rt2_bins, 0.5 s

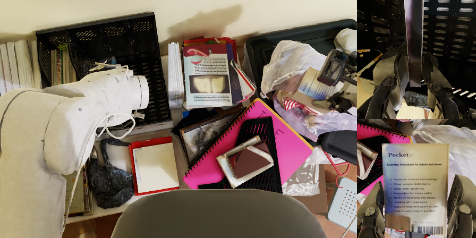R 419 -338 308, 29 50 -82, 87 -50 0, 80. L 434 212 124, 12 34 -93, 14 -93 -33, 13. Camera 188 11 1070, 21 -1 -98, -3 -100 0

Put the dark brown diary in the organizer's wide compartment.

0 128 128 128 128 128 128 137 128 130 120 131 128 128 255
